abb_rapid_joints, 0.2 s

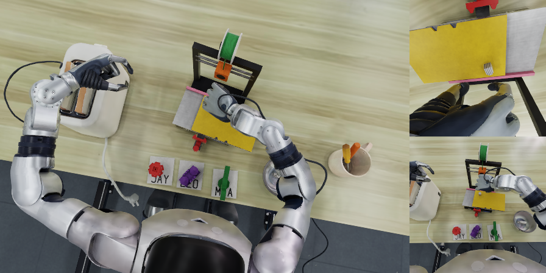R joints -56 -29 41 12 -62 -38 30, 346 2 128, 25 -10 -96, 31 95 -2, 27, tips -4 76 134, -2 117 133, -11 81 86, -26 81 86, -39 85 77. L joints -30 78 -22 22 -40 -11 -44, 328 223 244, -7 -88 -48, 100 -8 -1, 30, tips 2 75 134, 1 120 134, 12 82 88, 27 82 88, 40 86 80. Camera 132 14 819, 17 1 -98, 19 -98 2
T_ROB_R: MoveAbsJ [-56.1,-28.9,40.7,12.4,-62.2,-38.2,29.6], vmax, fine, tool0;
T_ROB_R: g_MoveTo 27.4;
T_ROB_R: Set_thumb [-3.7,75.7,134.0];
T_ROB_R: Set_index [-1.7,116.7,132.7];
T_ROB_R: Set_middle [-11.4,80.6,86.3];
T_ROB_R: Set_ring [-26.4,81.4,85.8];
T_ROB_R: Set_little [-39.3,84.8,76.7];
T_ROB_L: MoveAbsJ [-30.4,78.1,-21.7,21.6,-40.3,-11.2,-44.0], vmax, fine, tool0;
T_ROB_L: g_MoveTo 29.9;
T_ROB_L: Set_thumb [2.1,75.3,133.9];
T_ROB_L: Set_index [0.9,119.6,134.3];
T_ROB_L: Set_middle [11.7,81.8,88.1];
T_ROB_L: Set_ring [26.8,82.0,88.2];
T_ROB_L: Set_little [40.1,85.9,79.5];

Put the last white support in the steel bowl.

T_ROB_R: MoveAbsJ [-60.0,-26.3,42.5,16.5,-63.6,-39.8,28.3], vmax, fine, tool0;
T_ROB_R: g_MoveTo 31.6;
T_ROB_R: Set_thumb [-3.9,76.4,133.7];
T_ROB_R: Set_index [-1.9,115.8,132.6];
T_ROB_L: g_MoveTo 33.1;
T_ROB_L: Set_thumb [2.1,75.4,133.9];
T_ROB_L: Set_index [1.0,119.5,134.3];
